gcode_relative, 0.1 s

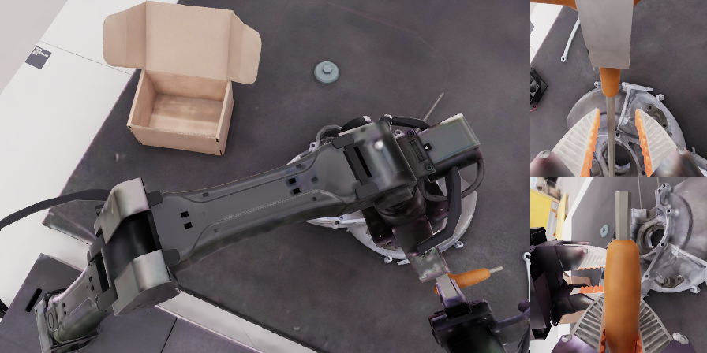R 269 -194 206, 78 40 -47, -16 -60 -78, 18. L 316 -165 180, -7 -59 -81, -61 66 -43, 27. Camera 134 3 750, 31 12 -94, 37 -93 0

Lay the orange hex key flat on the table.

T1 G91 G1 X0.0 Y0.0 Z0.0 A0.0 B0.0 C0.0 S0.0
T2 G91 G1 X0.4 Y0.2 Z0.2 A0.0 B0.0 C0.0 S25.9
